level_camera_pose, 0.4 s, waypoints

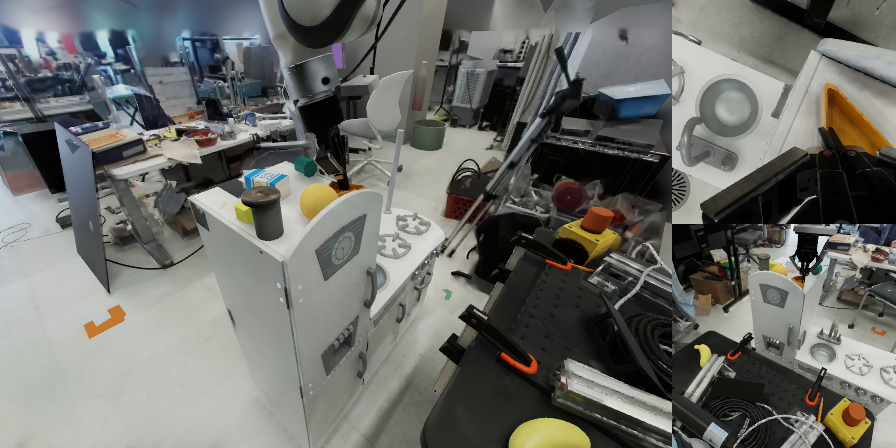R 16 243 496, 30 95 -9, -26 -1 -96, 2. Camera 367, 0 57 82, 100 0 0
R504561374530595491474499404002

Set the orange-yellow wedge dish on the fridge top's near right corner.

R505560374530595491473499404000
